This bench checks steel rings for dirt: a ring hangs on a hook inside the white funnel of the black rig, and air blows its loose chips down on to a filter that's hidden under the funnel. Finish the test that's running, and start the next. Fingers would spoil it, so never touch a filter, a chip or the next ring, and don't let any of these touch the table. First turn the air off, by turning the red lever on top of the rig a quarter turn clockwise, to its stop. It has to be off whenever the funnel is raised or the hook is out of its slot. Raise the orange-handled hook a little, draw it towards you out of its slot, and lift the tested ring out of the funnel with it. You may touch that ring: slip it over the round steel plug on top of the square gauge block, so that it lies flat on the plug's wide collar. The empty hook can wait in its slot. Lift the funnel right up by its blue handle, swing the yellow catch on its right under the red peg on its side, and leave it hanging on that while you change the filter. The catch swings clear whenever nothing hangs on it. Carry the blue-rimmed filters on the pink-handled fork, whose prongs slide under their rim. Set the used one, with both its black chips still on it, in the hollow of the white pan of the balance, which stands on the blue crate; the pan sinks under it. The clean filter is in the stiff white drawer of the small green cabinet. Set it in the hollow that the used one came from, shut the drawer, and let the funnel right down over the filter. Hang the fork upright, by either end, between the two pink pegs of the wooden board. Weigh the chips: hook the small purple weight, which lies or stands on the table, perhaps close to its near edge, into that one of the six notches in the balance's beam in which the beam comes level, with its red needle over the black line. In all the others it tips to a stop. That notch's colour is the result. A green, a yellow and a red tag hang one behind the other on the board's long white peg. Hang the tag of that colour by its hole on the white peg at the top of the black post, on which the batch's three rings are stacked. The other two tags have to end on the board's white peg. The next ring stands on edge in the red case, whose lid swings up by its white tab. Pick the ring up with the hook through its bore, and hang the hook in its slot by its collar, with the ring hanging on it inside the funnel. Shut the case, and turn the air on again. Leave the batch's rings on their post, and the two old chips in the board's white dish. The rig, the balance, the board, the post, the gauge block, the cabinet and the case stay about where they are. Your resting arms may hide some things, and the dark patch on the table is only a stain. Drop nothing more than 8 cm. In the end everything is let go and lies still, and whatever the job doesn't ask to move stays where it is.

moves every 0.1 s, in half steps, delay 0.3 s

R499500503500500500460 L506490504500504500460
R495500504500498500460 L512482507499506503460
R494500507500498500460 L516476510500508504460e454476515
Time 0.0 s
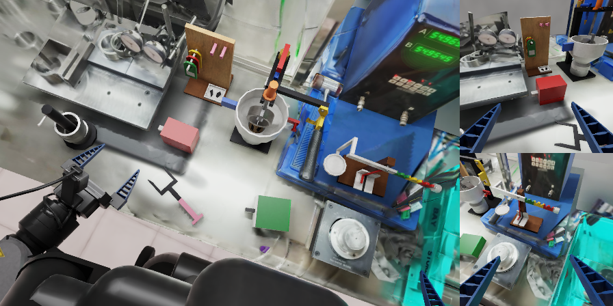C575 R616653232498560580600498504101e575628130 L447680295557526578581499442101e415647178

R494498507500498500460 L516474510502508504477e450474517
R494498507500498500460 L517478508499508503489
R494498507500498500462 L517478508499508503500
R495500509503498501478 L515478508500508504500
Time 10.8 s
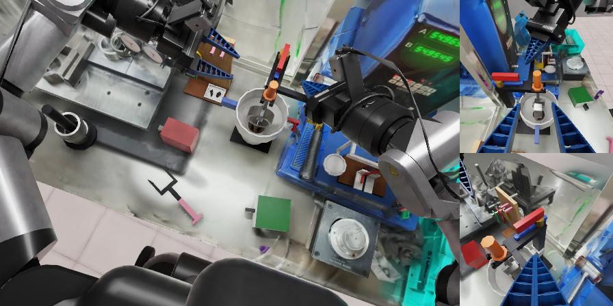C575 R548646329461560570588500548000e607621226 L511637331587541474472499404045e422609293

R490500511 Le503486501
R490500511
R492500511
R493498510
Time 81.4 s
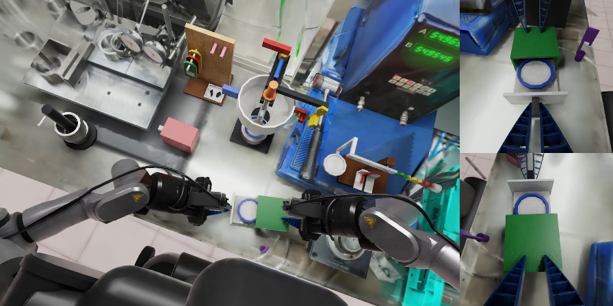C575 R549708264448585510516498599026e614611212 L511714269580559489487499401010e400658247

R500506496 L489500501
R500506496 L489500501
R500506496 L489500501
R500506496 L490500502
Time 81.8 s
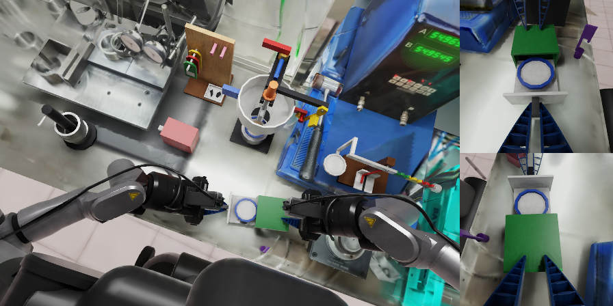C575 R549708264448585510516498599026e614611212 L509714269580559489487499401010e398657246

R500506496 L492500502
R500506496 L492500502
R500506496 L489500501
R500506496 L489500501
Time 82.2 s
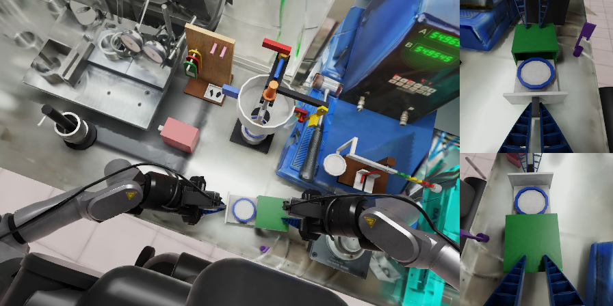C575 R549708264448585510516498599026e614611212 L508714269580559489487499401010e397656246

R500506496 L492500502
R500506496 L492500502
R500506496 L490500502
R500506496 L490500502
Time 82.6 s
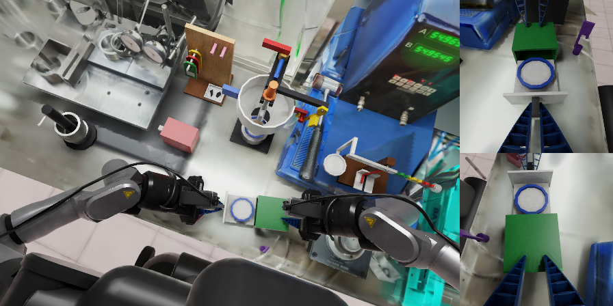C575 R549708264448585510516498599026e614611212 L507714269580559489487499401010e397655246

R500506496 L494500501
R500506496
R500506496
R500506496
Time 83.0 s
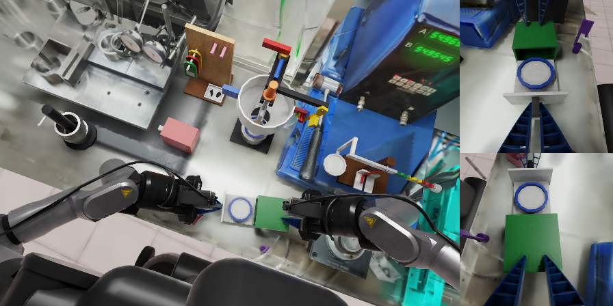C575 R549708264448585510516498599026e614611212 L505714269580559489486499401010e396655245

R500506496
R500506496
R500506496
R500506496
R500506496 L500500500500500500525
R500506496 L500500500500500500525
R500506496 L500500500500500500518
R500506496
R500506496
R500506496
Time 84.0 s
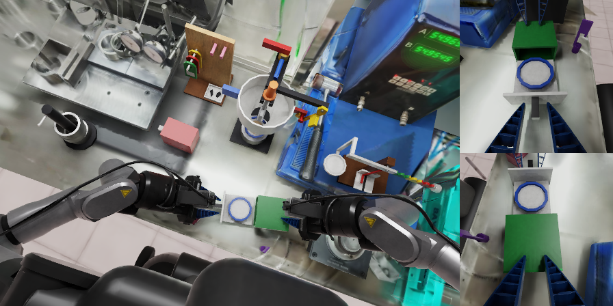C575 R549708265448585510516498599026e614611212 L505714269580559489487499401032e396654245

R500506496
R500506496
R500506496
R502460495 L492464502504504503500
R502416495 L485426500506508508500
R506424504503504501500 L487446501509510509500
R512460501504508503500 L489482501508510507500
R514476493502510504500 L488498499504510509500
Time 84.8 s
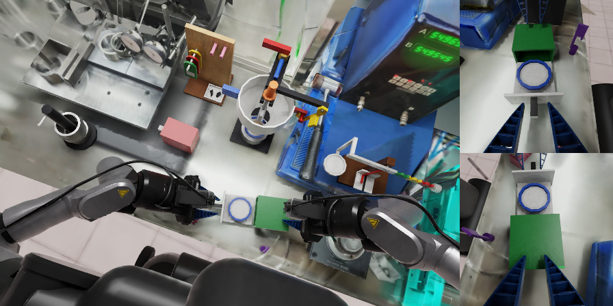C575 R549703263448585508516500599026e615609210 L504709269579561487485499401033e394652247

R515476495504510503500 L489496501504510509500
R511480495504508503500 L491496500506508508500
R513484494502510504500 L483498497509512514500
R519486493503512505500 L475498494512518521500
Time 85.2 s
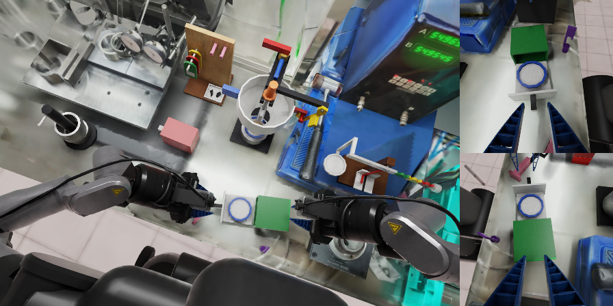C575 R552693263447584514523498597026e616602203 L501704269573567485477502403033e393647252

R523488492503514505500 L475500498514522525500
R522490490503516505500 L475502498515524526500
R520490491503514505500 L478504499517522527500
R522490490501514506500 L480504500517522527500
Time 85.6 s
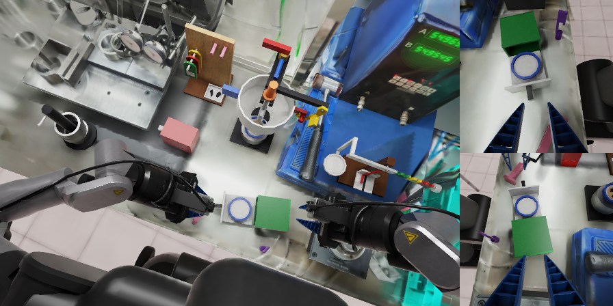C575 R556690262446582521531497595026e617599196 L496704268561578482466505406033e394644258

R523488492503514505500 L484506499515522526500
R523490492503516505500 L485508500516522525500
R523490492503516505500 L485510500517522527500e549478563
R522490490503514505500 L487510501517522527500e555474567
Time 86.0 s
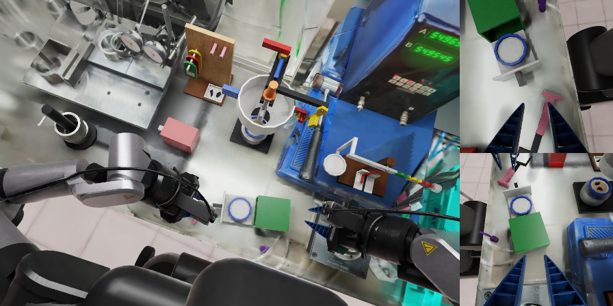C575 R560688261445579527540496592026e616597189 L491706268542589483453506412033e399643267

R522490490503514505500 L483510506518524529500
R522490490501516506500 L485510500515522528500
R522490490501516506500 L486512502515520528500e574452565
R520492491502514504500 L485512505517520527500e582434568
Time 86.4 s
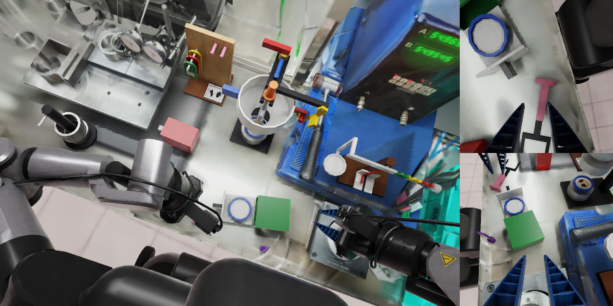C575 R566685260446576536551495586026e615593182 L486708269518598491437504423033e412639280

R512496492501508502500 L492506506512514516500
R510496493500508504500 L499502503505506506500
R513494494500510504500 Le513472514
R516494492502510504500 Le511462515
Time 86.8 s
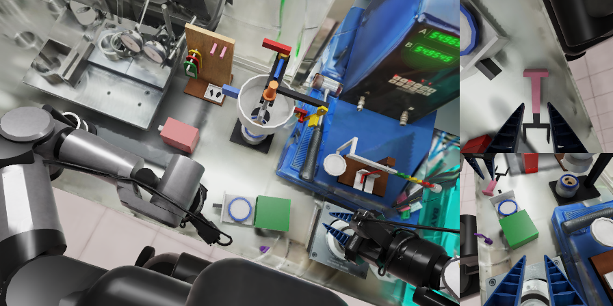C575 R570683259447574543559496580026e614590177 L483710269501600500428500431033e424632290

R514494493502510504500 L496498506
R513496494500510504500 L497500504
R511496495502506504500
R509496496501504502500 Le514454516
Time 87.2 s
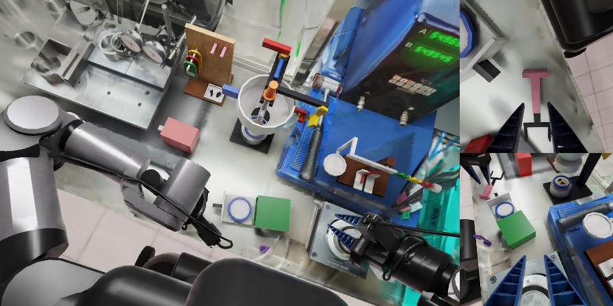C575 R573682258448571547565497576026e613589174 L483710269500600500427500431033e427628292

R507496497501506502500 Le517446518
R505496497501506502500 L496498506
R505496496501504502500
R505494497501504502500 Le513462509
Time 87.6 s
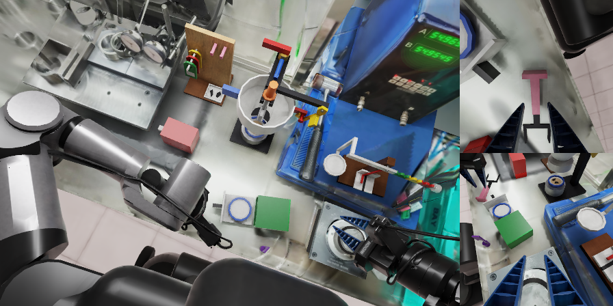C575 R575681257449570550569497573026e612588172 L483710269500600501427500431033e428625293

R505496497 Le517454512
R503496496501504502500 L498498505
R504498498
R504498498501504502500
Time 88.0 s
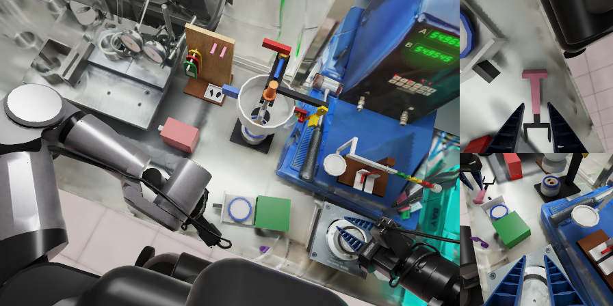C575 R577680256450569552571498571026e611587171 L483710269500600500427500431033e430621294

R504496498 Le511466506
R505496497501504502500 Le514466507
R504496498 L497500504
R504498498501504502500
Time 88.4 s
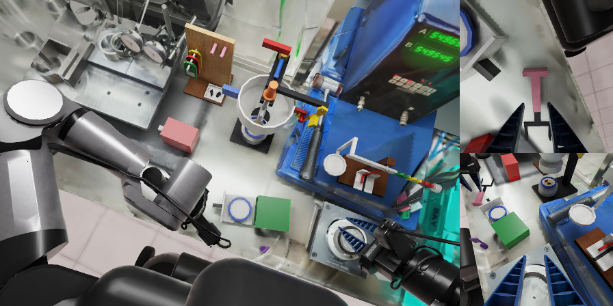C575 R578680256451568554573498568026e610586170 L483710269500600500428500431033e431618295

R504496498
R505496497501504502500 Le508478503
R504496498 Le511476504
hold
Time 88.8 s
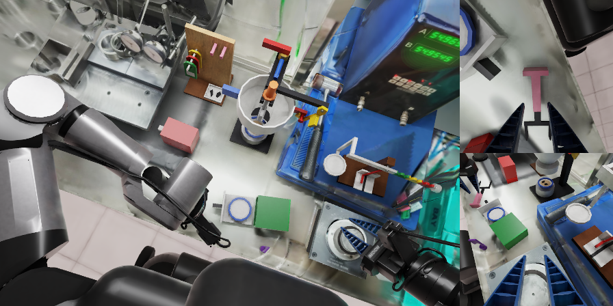C575 R579679256452568556575498566026e610586169 L483710269499600500428500431033e432615296

hold
hold
hold
hold
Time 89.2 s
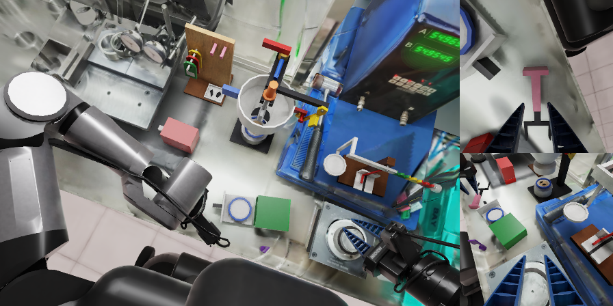C575 R580679256452567557576499565026e609586168 L483710269500600501428500431033e433613296

hold
hold
hold
L500508500
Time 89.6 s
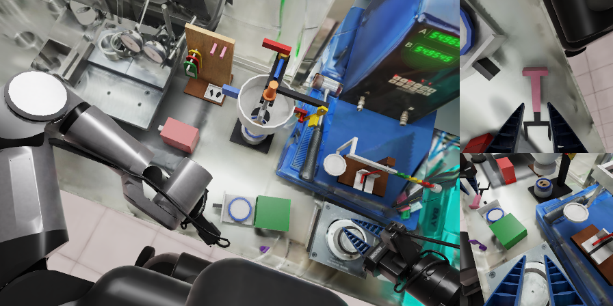C575 R580679256452567557576499565026e609586168 L483710269500600500428500431033e434613296

L502516499
L500522500
L498524501
L498524501
L500522500
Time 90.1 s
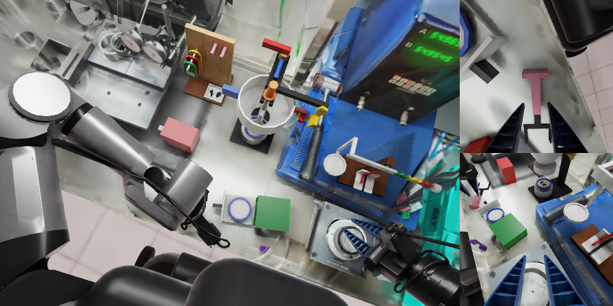C575 R580679256452567557576499565026e609586168 L483713269500600500427500431033e434614296

L499522498
L497524499
L498514501500500500467
L498506501500500500467
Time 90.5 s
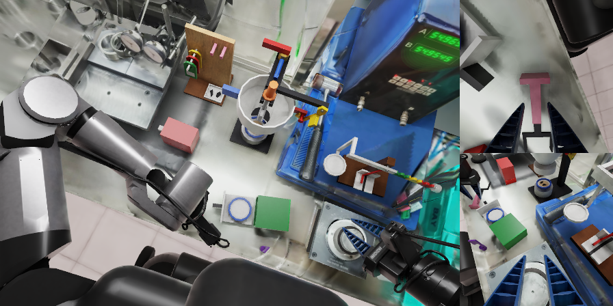C575 R580679256452567557576499565026e609586168 L483717269500600500427500431033e435617296

L501502502500500500482
L501502502500500500488
L499502503500500500487
L499502503500500500487
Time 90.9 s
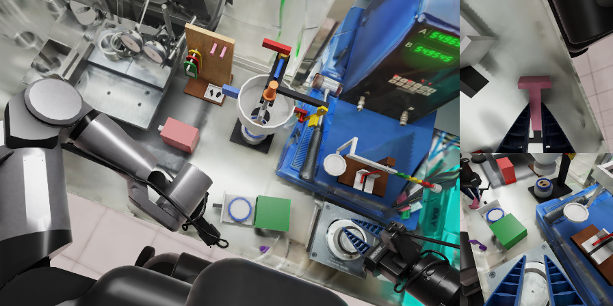C575 R580679256452567557576499565026e609586168 L483719269500600500427500431014e435619296

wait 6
L501460502500504500490
L502420504500508500490
L512432512501522497490
L515466513503534496490
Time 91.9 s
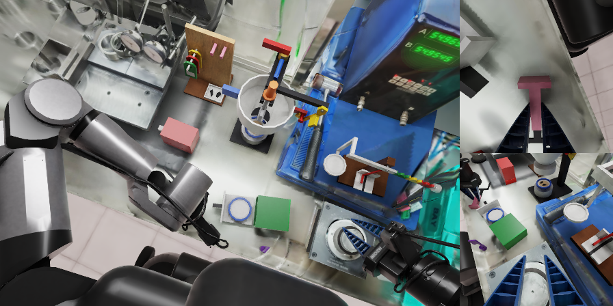C575 R580679256452567557576499565026e609586168 L482716268499600499426498432014e435616296

L513484509502538499490
L513488509500538500490
L513494509502536499490
L511496510502536499490
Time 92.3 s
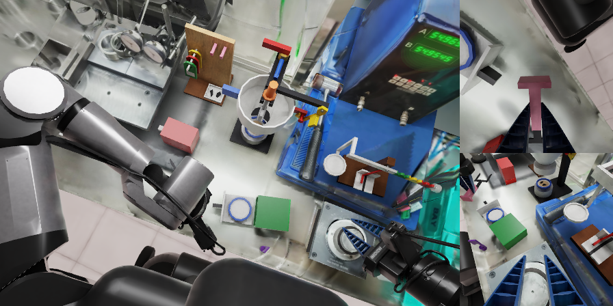C575 R580679256452567557576499565026e609586168 L484707269500600500415500448014e435610296

L511498508500538500490
L511498510500536500490
L511498508500536500490
L511498510502536499490
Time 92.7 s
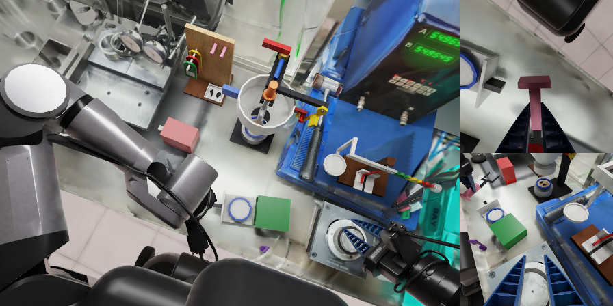C575 R580679256452567557576499565026e609586168 L487706271500600500402500478014e437607297

L512500512502536499490
L513500514500538500490
L514500516500536500490
L514500520502536499490
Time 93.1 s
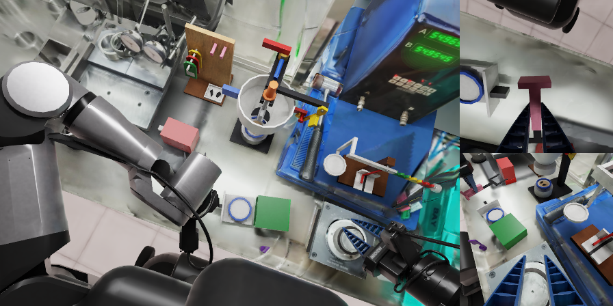C575 R580679256452567557576499565026e609586168 L489705272500600500400500503014e438606297

L515500524502536499490
L515500526500534500490
L515500528500530500490
L514500529502524499490
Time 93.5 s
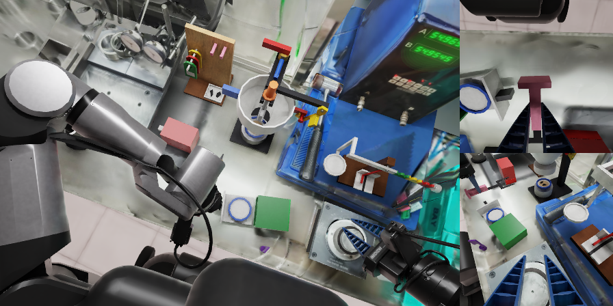C575 R580679256452567557576499565026e609586168 L492705275500600500405500532014e440604297

L508500518502512499490
L507500519500508500490e496508502
L511500524500512500490e498510501
L512500525500512500490
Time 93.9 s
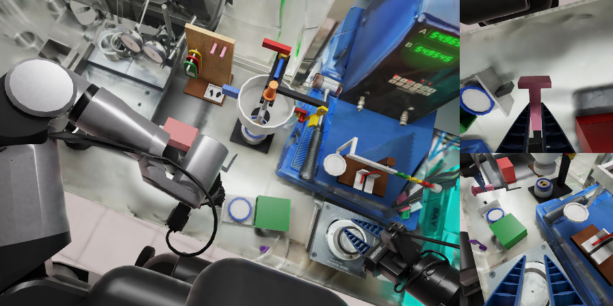C575 R580679256452567557576499565026e609586168 L495705280500600500414500551014e440604297

L508500523500510500490
L507500521500508500490
L509500520500508500490
L510500517502506499490
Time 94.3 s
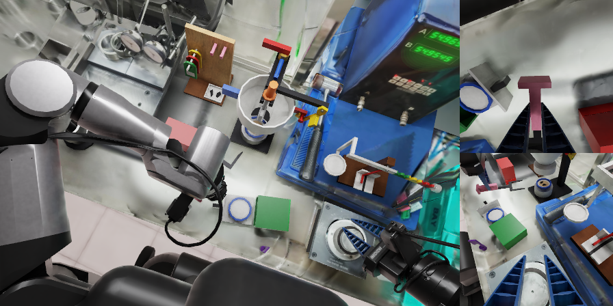C575 R580679256452567557576499565026e609586168 L496706284500600500419500558014e440604297

L509498515501506497490
L509498515501506497490
L508498516500504500490
L507498514
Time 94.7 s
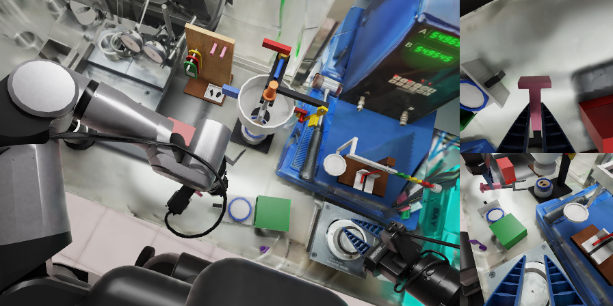C575 R580679256452567557576499565026e609586168 L497706287500600500422500563014e441604297

L507498514502504499490
L504498514
L505498511502502499490
L505500511500502500490
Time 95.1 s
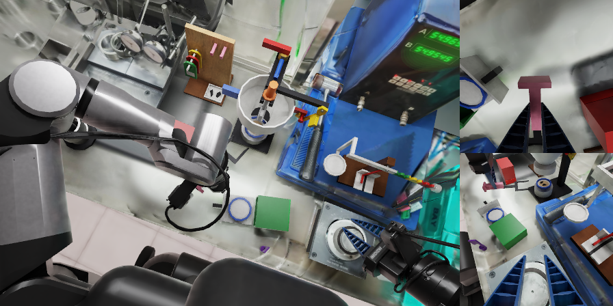C575 R580679256452567557576499565026e609586168 L498706290500600499425500566014e441605297

L505500511500504500490
L505498511
L507498510500502500490
L507498510502504499490
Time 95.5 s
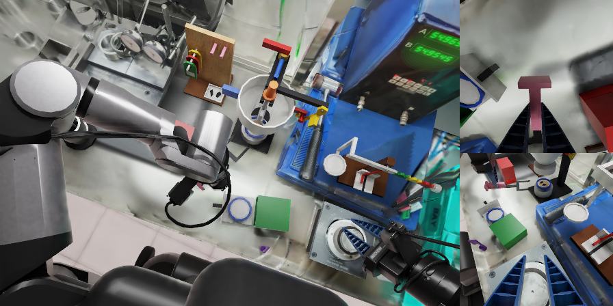C575 R580679256452567557576499565026e609586168 L499706291500600500426500568014e442605297

L505498511
L505498511500504500490
L505498511
L505498511501502497490
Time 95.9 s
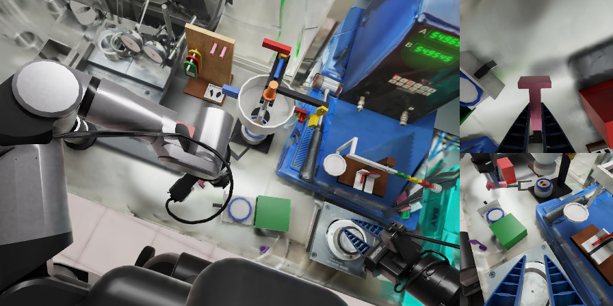C575 R580679256452567557576499565026e609586168 L500706293500600500428500570014e442605297

L503498507
L501498506
L501500502
hold
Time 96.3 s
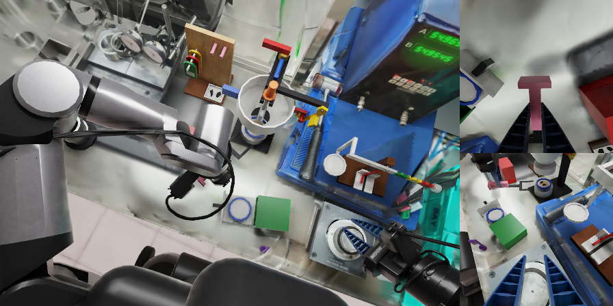C575 R580679256452567557576499565026e609586168 L500706294500600500430500571014e442605297

L506502508
L511506515
L516508515
L515508513
L512504512
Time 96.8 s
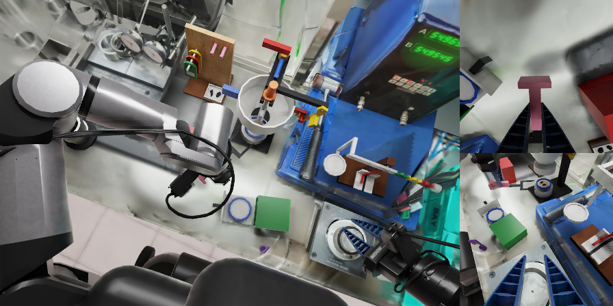C575 R580679256452567557576499565026e609586168 L501706295500600500430500571014e442605297

L511500510
L511500510
L510500511
L510500513
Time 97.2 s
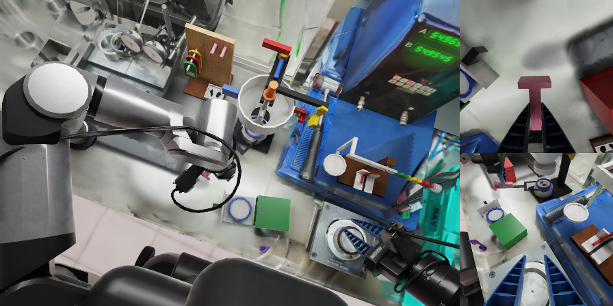C575 R580679256452567557576499565026e609586168 L504707298501600500430500571014e445606297

L513500514
L516498515
L517498517
L517498517
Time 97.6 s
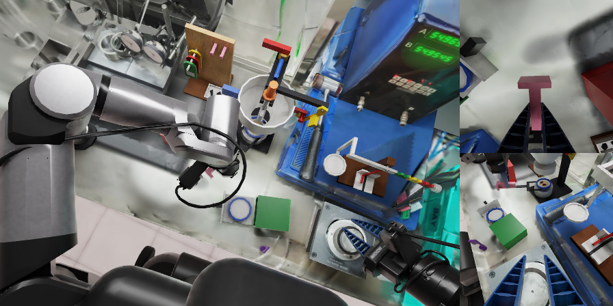C575 R580679256452567557576499565026e609586168 L506708300501600500430501571014e447607297

L517498517
L517498517
L517496517
L510490511
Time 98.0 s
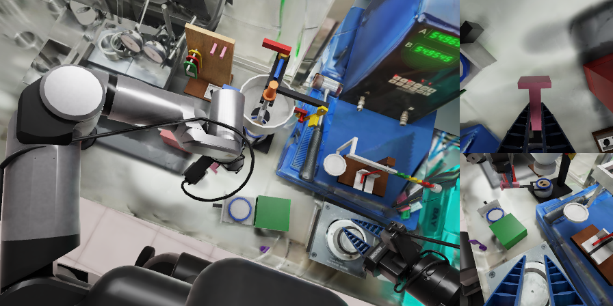C575 R580679256452567557576499565026e609586168 L509708303501600500430501571014e449608297

L504484505
L498482501
L497482499
L489486492
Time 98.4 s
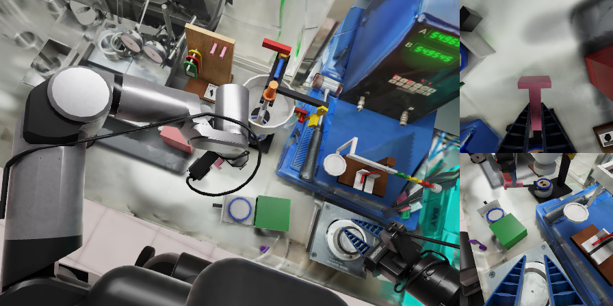C575 R580679256452567557576499565026e609586168 L511706305500600500430501571014e451608297

L484488485
L485488483501502502490
L492488482501504502490
L503486483503508501490
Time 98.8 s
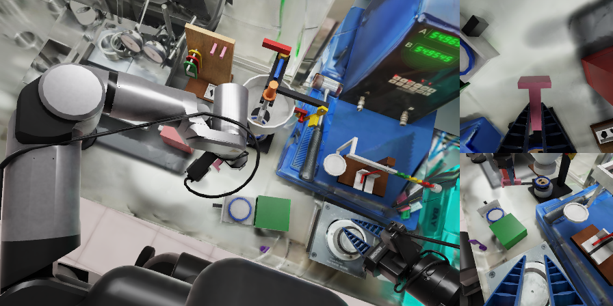C575 R580679256452567557576499565026e609586168 L509704302501600500430501571014e449606297

L511486486502512499490
L517484485500512500490
L519484484500512500490
L522484485502512499490
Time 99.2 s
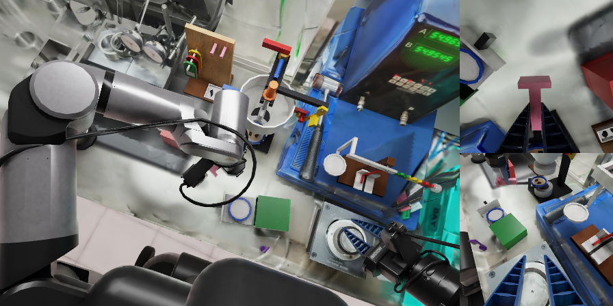C575 R580679256452567557576499565026e609586168 L509701298500600500434500575014e449604297

L522484485500512500490
L522484485500512500490
L521484488502510499490
L522484485500512500490
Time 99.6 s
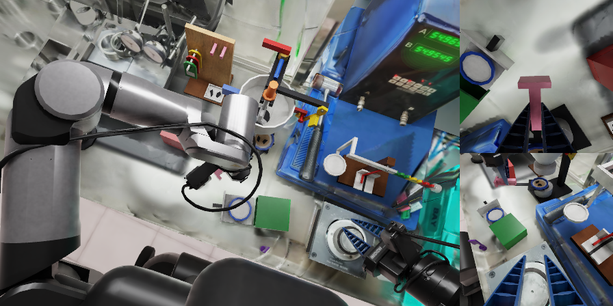C575 R580679256452567557576499565026e609586168 L513699295500600500440500580014e452603297

L522484485500514500490
L524482489502512499490
L522482490502512499490
L523482492500514500490
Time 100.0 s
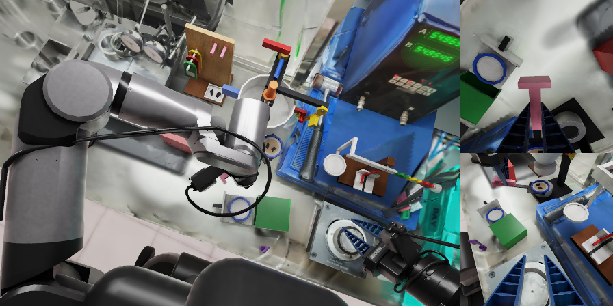C575 R580679256452567557576499565026e609586168 L517696292500600500448500585014e456602296

L523482493500514500490
L528478494502514499490
L528476494502516499490e524478491
L537468498500526500490e530474488
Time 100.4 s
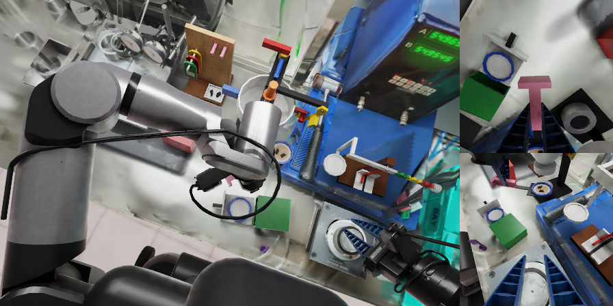C575 R580679256452567557576499565026e609586168 L520693290500600500455500589014e459600295

L542462505500534500490
L544460508502530499490
L542464509501528497490
L536476507499518498490
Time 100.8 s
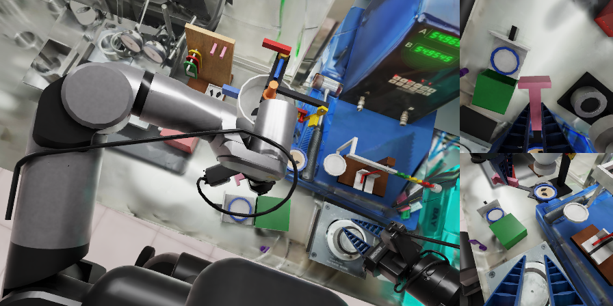C575 R580679256452567557576499565026e609586168 L528687288499600500475500597014e465597293

L530488508500508500490e531484486
L529492506500506500490e532482483
L527494510503506501490
L524498509
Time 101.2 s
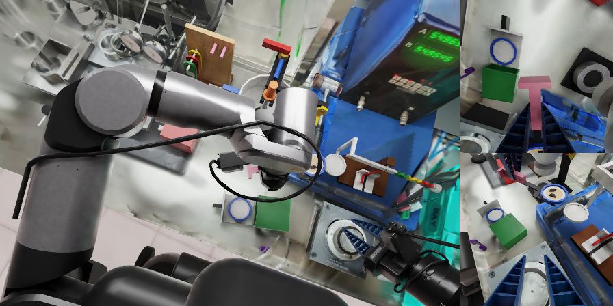C575 R580679256452567557576499565026e609586168 L535682289500600499489501599014e470596292

L520500506
L520498506
L520498504500502500490
L517498503e516490488
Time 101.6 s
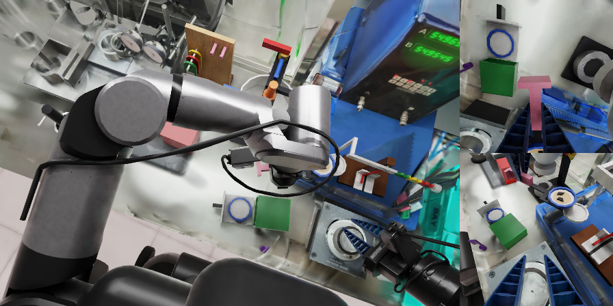C575 R580679256452567557576499565026e609586168 L540682291500600500492500600014e476595289

L514498502e515488489
L512498507
L511500506502502499490
L511500504
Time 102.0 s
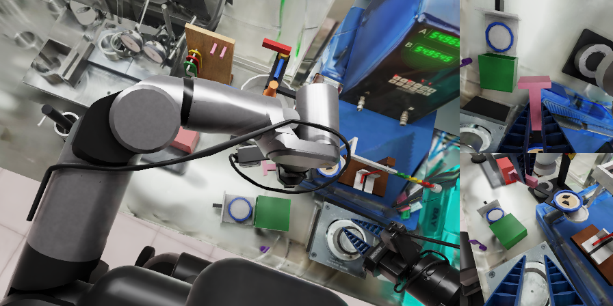C575 R580679256452567557576499565026e609586168 L544682291500600500493500600014e479595287

L511498504
Re500500500 L506498504e505502497
L506498504
Re500500500 L505498502e503506501
